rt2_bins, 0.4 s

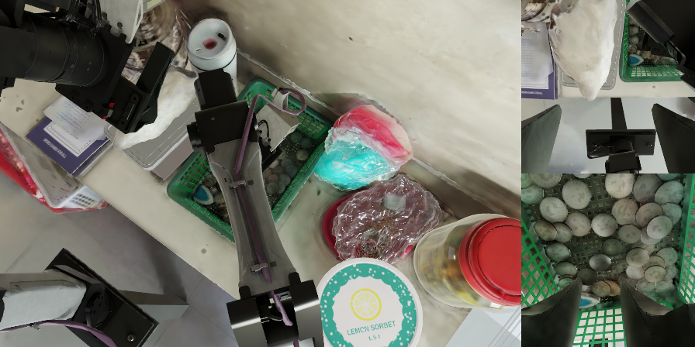R 328 159 50, 22 -3 -97, -18 -98 -1, 37. L 276 275 320, 49 -1 -87, 0 -100 1, 87. Camera 169 -12 795, 24 18 -95, 57 -82 -1

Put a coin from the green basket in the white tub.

0 128 128 128 128 128 128 151 128 128 128 128 128 128 0
